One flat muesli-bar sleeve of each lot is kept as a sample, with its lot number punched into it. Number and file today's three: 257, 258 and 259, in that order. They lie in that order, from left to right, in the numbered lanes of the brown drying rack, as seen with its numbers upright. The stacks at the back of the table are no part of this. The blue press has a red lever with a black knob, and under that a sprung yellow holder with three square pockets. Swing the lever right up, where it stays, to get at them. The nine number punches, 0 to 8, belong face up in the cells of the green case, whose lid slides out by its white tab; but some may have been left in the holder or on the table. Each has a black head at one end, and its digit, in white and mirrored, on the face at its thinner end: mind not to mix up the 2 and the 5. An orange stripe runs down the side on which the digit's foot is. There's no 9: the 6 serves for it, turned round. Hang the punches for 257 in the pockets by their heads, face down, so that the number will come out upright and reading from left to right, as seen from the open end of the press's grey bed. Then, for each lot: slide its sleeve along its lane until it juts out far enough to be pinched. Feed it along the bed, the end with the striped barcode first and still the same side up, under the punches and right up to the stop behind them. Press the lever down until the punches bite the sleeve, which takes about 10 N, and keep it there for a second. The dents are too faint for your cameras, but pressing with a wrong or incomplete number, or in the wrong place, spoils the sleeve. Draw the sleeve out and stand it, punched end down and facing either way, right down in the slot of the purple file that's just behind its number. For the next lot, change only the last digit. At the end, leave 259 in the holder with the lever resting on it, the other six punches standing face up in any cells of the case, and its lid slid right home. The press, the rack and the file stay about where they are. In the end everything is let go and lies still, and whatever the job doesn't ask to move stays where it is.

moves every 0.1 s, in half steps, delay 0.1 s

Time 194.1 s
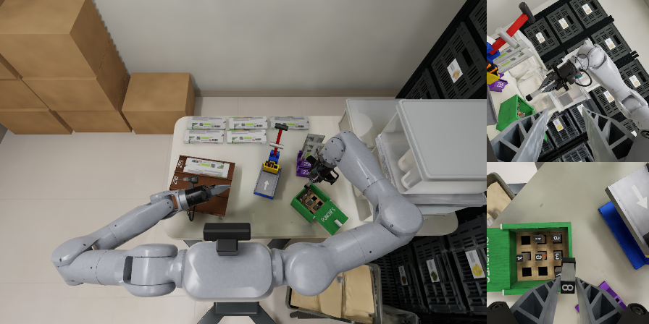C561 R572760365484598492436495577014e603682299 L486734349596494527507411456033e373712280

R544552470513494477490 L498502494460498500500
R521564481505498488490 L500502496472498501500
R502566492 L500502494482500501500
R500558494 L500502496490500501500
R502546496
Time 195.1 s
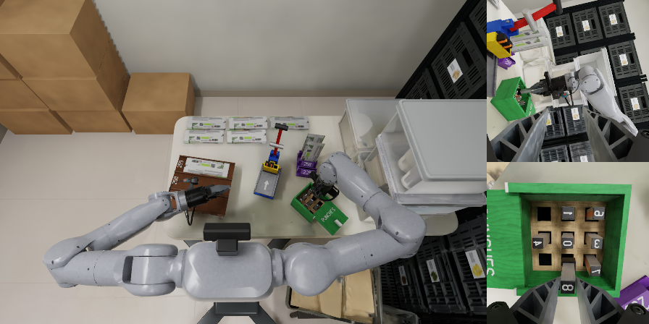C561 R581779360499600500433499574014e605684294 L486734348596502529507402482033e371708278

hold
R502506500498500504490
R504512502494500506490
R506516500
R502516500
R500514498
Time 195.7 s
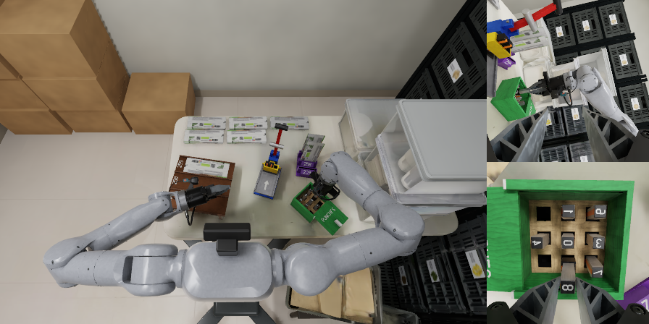C561 R581782360496600498433499574014e605684295 L486734348596502529507402483033e371708278

R500512500
R500512500
R502512500
R500514500
R500516500
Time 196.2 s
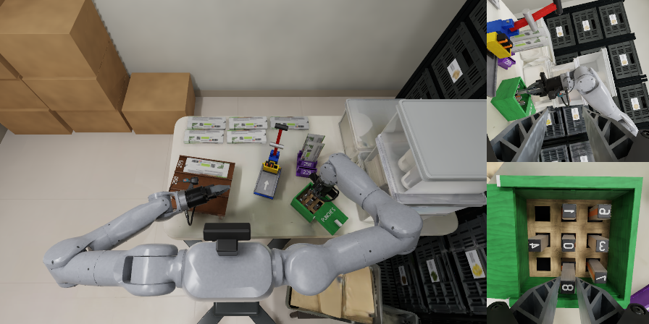C561 R581784360496600498433499574014e605685296 L486734348596502529507402483033e371708278

R500516500
R500516500
R500516500
R500516500
R500510500
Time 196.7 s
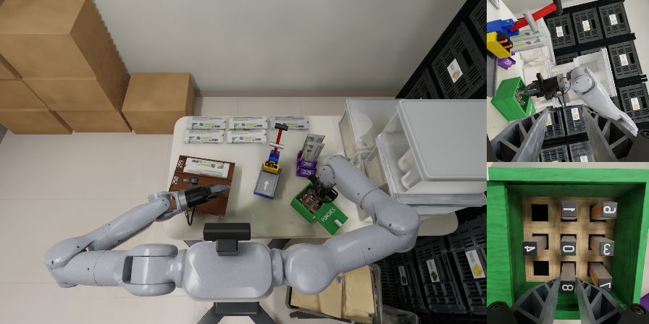C561 R581788360496600498433499574014e604685298 L486734348596502529507402483033e371708278

R500504500
hold
hold
R500502500500500500514
R500502500500500500511
R500502500500500500509
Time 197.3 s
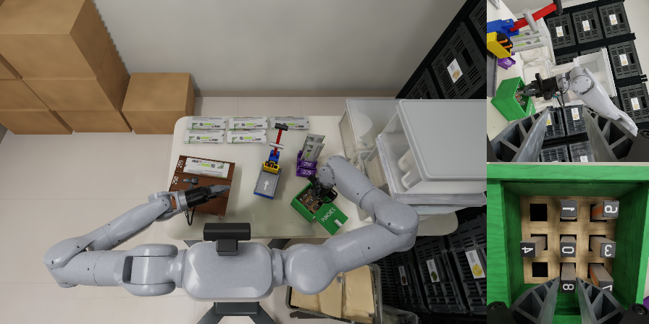C561 R581789360496600498433499574020e604685298 L486734348596502529507402483033e371708278

hold
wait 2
R502482502
R502464502
R478452495504500500500
R455452490
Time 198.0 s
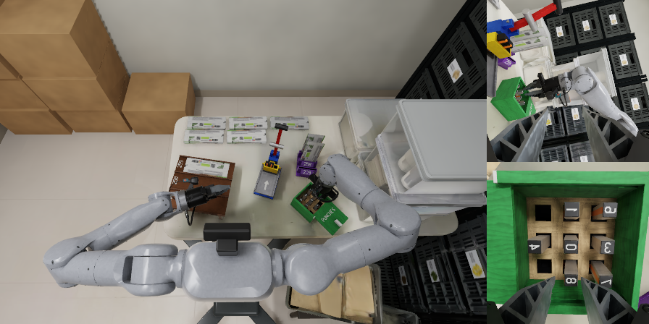C561 R581785360497600497433500574024e604685297 L486734348596502529507402483033e371708278

R427476484506498502500
R411498483506498502500
R427508480504498500500
R449506485
R476502491
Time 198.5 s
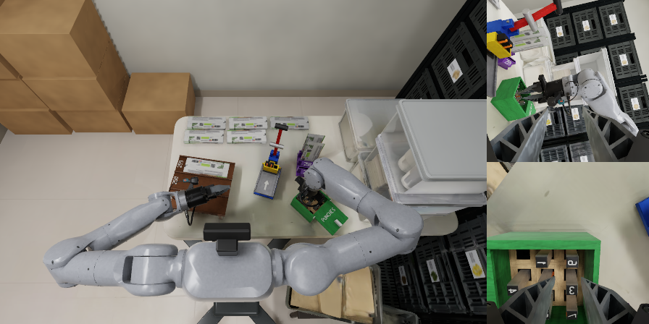C561 R565782356497600502433497574024e605684296 L486734348596502529507402483033e371708278

R490500497
hold
hold
R498506498
R500512498
R502516496
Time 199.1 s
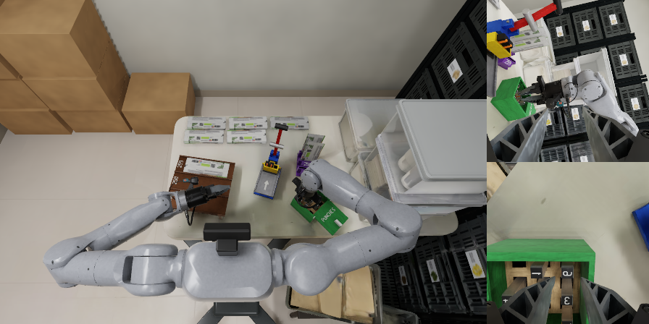C561 R563783355497600502433496574024e604684297 L486734348596502529507402483033e371708278

R502516496
R502516498
R502516500
R502516498
R502514498
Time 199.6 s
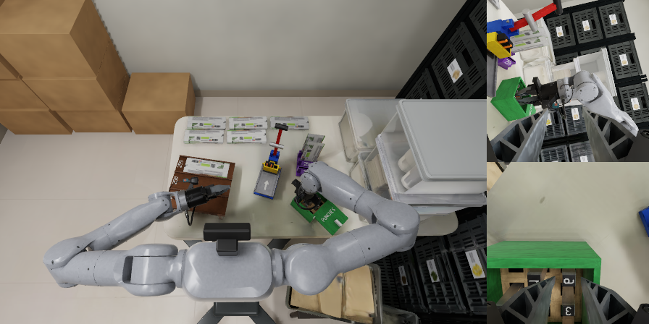C561 R563787355497600502433496574024e604685298 L486734348596502529507402483033e371708278

R504514498
R504514498
R502510498
R502504498
hold
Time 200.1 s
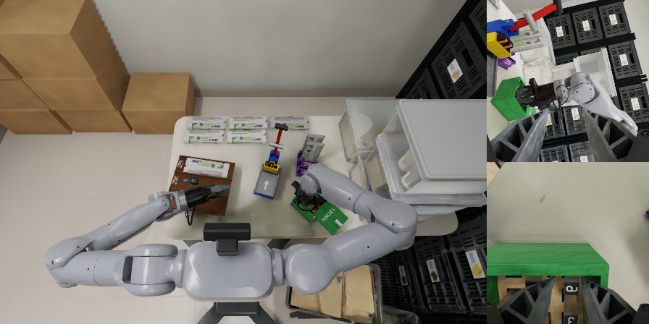C561 R563789354497600502433497574024e603685299 L486734348596502529507402483033e371708278

hold
R498500502498500500476
R496500504498500500476
R496500504500498500487
R498500502500498500487
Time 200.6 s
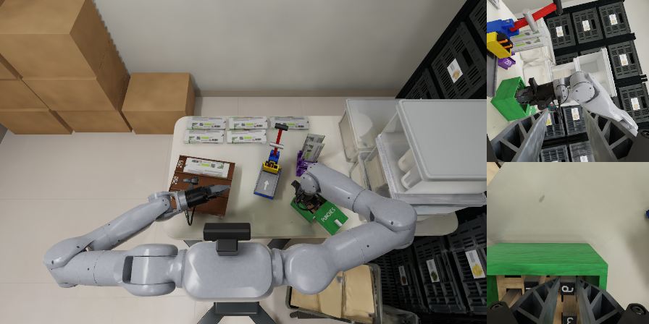C561 R563789355497600501433497574014e603685300 L486734348596502529507402483033e371708278

R500492504500500500487
R500484506
R500474506
R500472504
R500470504
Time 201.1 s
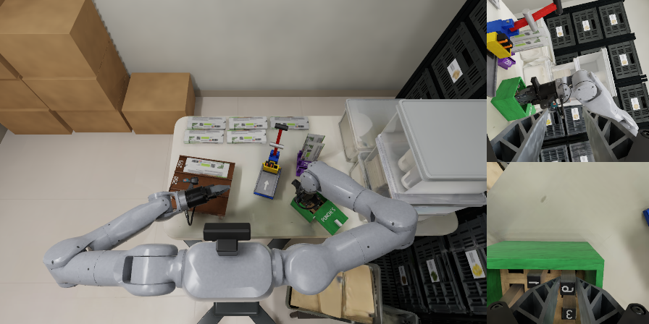C561 R564787355498600500433498574014e603685299 L486734348596502529507402483033e371708278

R500468504
R502466506
R504462506
R502450504
R500438504
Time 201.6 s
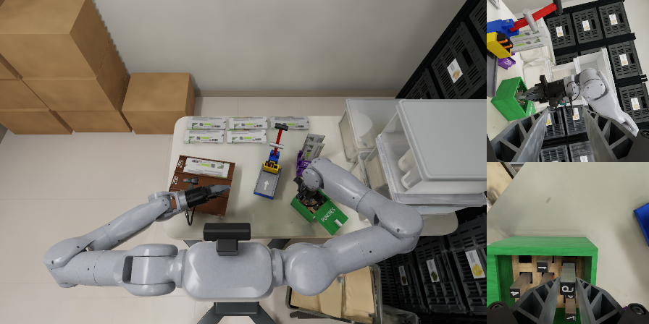C561 R565779355498600500433499574014e605684295 L486734348596502529507402483033e371708278

R494420504506496508490
R490408503511494513490
R478444501524490529490
R468488500534486540490
R465510486532486546490
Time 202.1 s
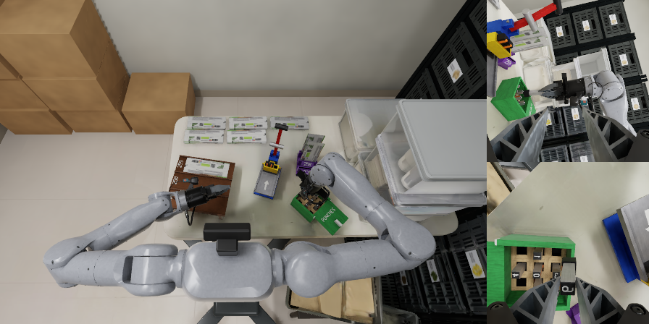C561 R561764356483598511429480567014e608686283 L486734348596502529507402483033e371708278

R463512482531484546490
R459506484532484544490
R453502484532484544490
R445492483532480544490
R441484483530478542490
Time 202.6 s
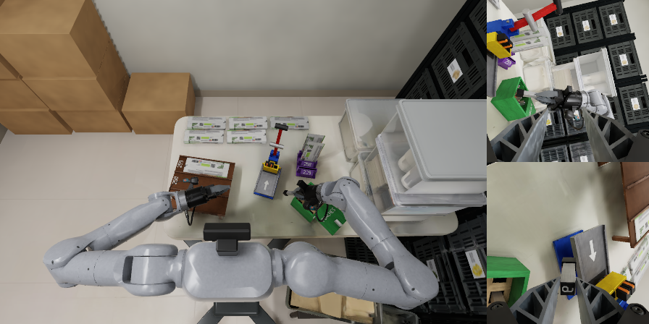C561 R547764353439572533438431537014e607697262 L486734348596502529507402483033e371708278

R437472487530478542490
R433464492530476540490
R431454492530472540490
R430446494528470541490
R432440496524468541490e518436607
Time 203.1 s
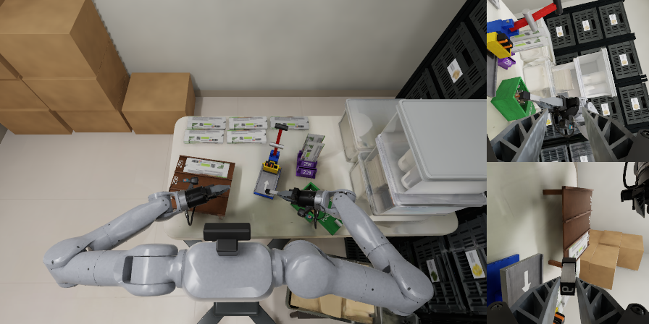C561 R531755350413537532463407505014e606699263 L486734348596502529507402483033e371708278

R434438498522464539490e509392662
R433448490514456535490
R439452489510454534490
R430468494505468524490
R420484494501480514490
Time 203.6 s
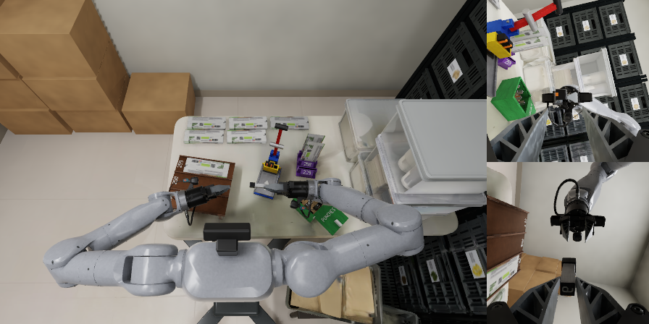C561 R513737350400496504503402482014e604682298 L486734348596502529507402483033e371708278

R436490493500490506490
R450494495
R476496497
R490496497
hold
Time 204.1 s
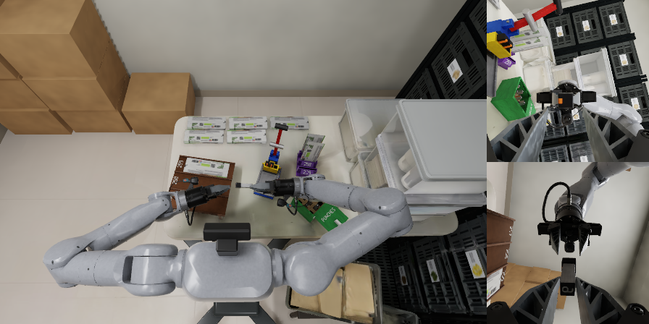C561 R504735350400493500506402483014e599681307 L486734348596502529507402483033e371708279

hold
L514500507500504500500
L527500515500506502500
L531494516
L529494511
L522498507
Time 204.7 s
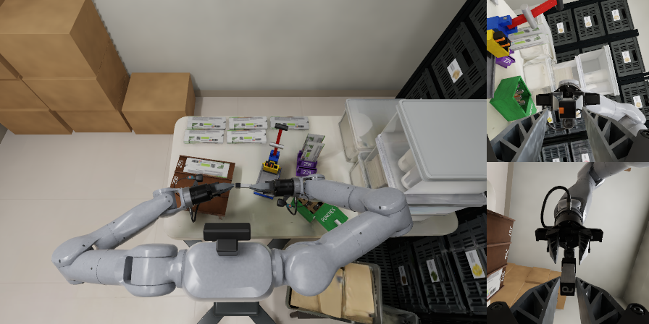C561 R503735349400493500507402483014e599681307 L491734350596503527508402483033e373714281

L514498505
L506498504
hold
hold
hold
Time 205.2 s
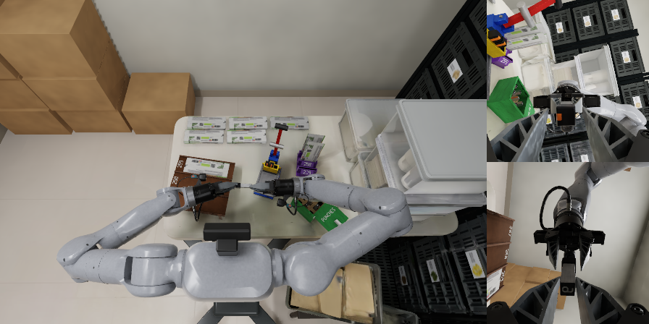C561 R503735349400493500507402482014e599681307 L493734351596503527508402482033e375716282

L502500500500500500467
L502500500500500500467
L500500500500500500481
L500500500500500500483
L500500500500500500483
